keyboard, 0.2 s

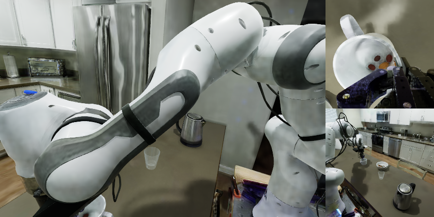R -197 433 277, 7 99 9, -59 11 -80, 6. Camera 530, 3 34 94, 100 -8 0

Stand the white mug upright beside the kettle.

> d6 w2 x6
